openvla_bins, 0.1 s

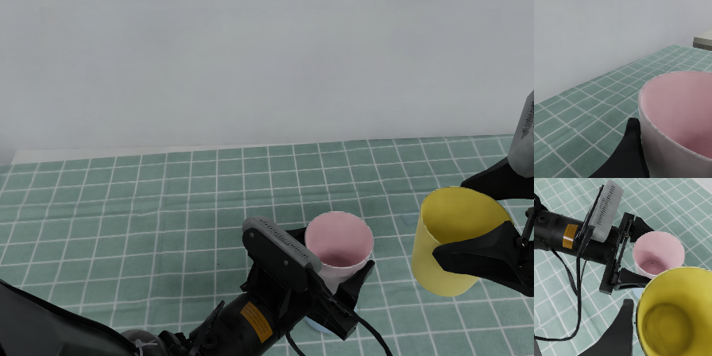R 167 35 373, -57 24 78, 52 -63 57, 75. L 84 85 519, 72 -42 55, 69 52 -50, 69. Camera 575, -4 -68 -73

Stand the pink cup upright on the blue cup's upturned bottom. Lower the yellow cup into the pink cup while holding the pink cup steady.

128 128 128 128 128 128 160 128 127 128 128 128 128 134
